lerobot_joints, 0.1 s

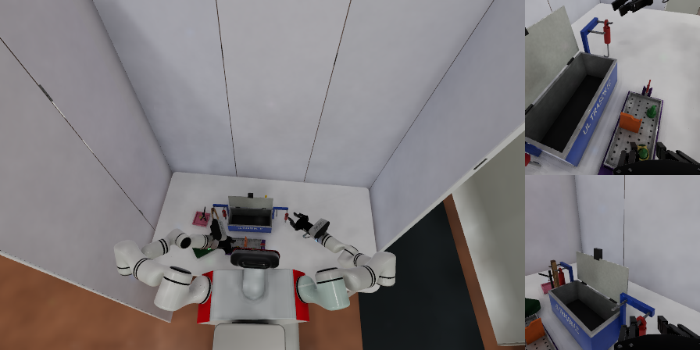R joints 16 72 -155 -76 -140 35 195, 398 -183 155, 69 64 -34, 68 -74 0, 32. L joints -23 -74 144 98 -81 -28 38, 280 105 91, 20 -58 -79, -95 -30 -2, 29. Camera -186 -14 1447, 54 -1 -84, 0 -100 1
{"right_j1.pos": 16.3, "right_j2.pos": 71.9, "right_j3.pos": -155.3, "right_j4.pos": -75.9, "right_j5.pos": -139.9, "right_j6.pos": 35.3, "right_j7.pos": 195.2, "right_grip.pos": 51, "left_j1.pos": -23.4, "left_j2.pos": -74.4, "left_j3.pos": 144.5, "left_j4.pos": 98.5, "left_j5.pos": -81.2, "left_j6.pos": -27.7, "left_j7.pos": 37.8, "left_grip.pos": 47}

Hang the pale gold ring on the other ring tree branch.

{"right_j1.pos": 16.3, "right_j2.pos": 71.9, "right_j3.pos": -155.3, "right_j4.pos": -75.9, "right_j5.pos": -139.9, "right_j6.pos": 35.3, "right_j7.pos": 195.2, "right_grip.pos": 51, "left_j1.pos": -21.4, "left_j2.pos": -76.1, "left_j3.pos": 144.5, "left_j4.pos": 96.1, "left_j5.pos": -85.5, "left_j6.pos": -25.8, "left_j7.pos": 43.7, "left_grip.pos": 48}
